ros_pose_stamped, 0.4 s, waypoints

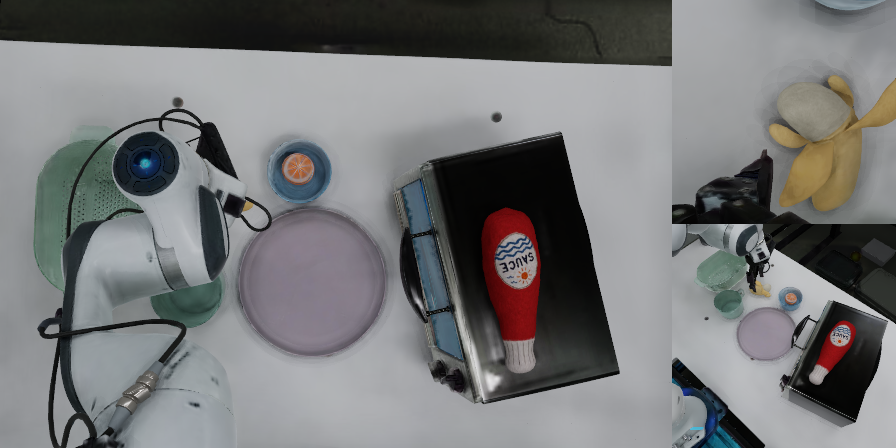R 588 218 66, -1 0 -100, -92 -40 1, 84. Camera 499 32 1044, 5 -3 -100, 2 -100 4
pose: {position: {x: 0.5881, y: 0.2184, z: 0.0655}, orientation: {x: 0.837, y: -0.548, z: -0.002, w: 0.002}}
gripper: {position: 0.0836}

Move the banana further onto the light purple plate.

pose: {position: {x: 0.5897, y: 0.2202, z: 0.0309}, orientation: {x: 0.837, y: -0.547, z: -0.003, w: -0.001}}
gripper: {position: 0.0434}
